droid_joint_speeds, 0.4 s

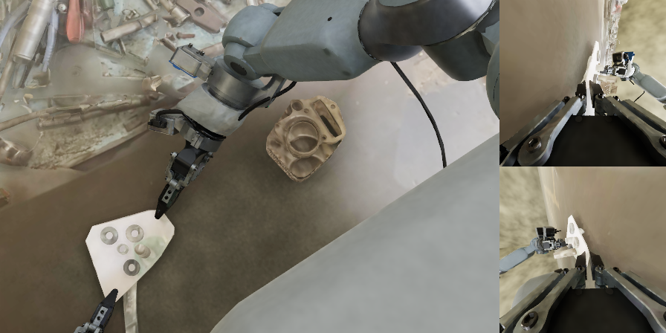R joints -23 79 -76 32 91 -34 -54, 275 85 19, -36 81 -46, 19 -42 -89, 8. L joints 85 -54 -8 -56 -77 25 54, 208 208 22, 50 -77 -39, 22 -33 92, 7. Camera 110 36 1178, 13 -8 -99, -55 -84 0

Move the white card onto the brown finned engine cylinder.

[0.13, -0.49, 0.12, 0.84, 0.18, -0.09, 0.45, 0.99, 0.33, 0.17, -0.17, -0.64, -0.18, 0.07, -0.34, 1.00]
